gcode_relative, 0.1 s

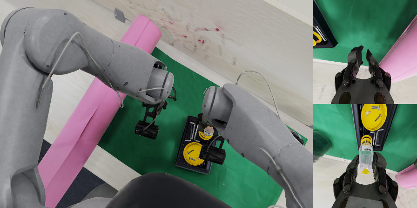R 423 1 125, 1 -4 -100, -31 95 -4, 38. L 381 199 90, 0 0 -100, -29 96 0, 8. Camera 175 44 1019, 23 15 -96, 56 -83 0

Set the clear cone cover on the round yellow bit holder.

T1 G91 G1 X0.5 Y0.1 Z-4.8 A0.0 B0.0 C0.0 S35.2
T2 G91 G1 X0.0 Y0.0 Z0.0 A0.0 B0.0 C0.0 S6.9
